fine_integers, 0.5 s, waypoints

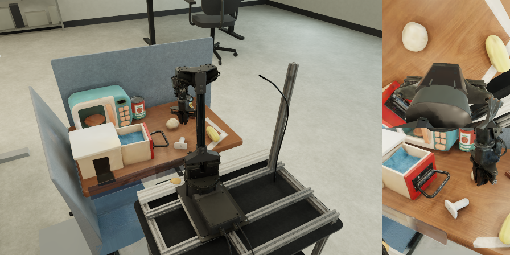R 293 -65 69, -1 0 -100, -59 -81 1, 4. Camera -517 258 652, 75 -33 -57, -40 -92 0
29274,-6496,6938,29843,-9646,-100,434

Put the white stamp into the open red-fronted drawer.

24884,-3922,6877,30314,-8181,-114,4832
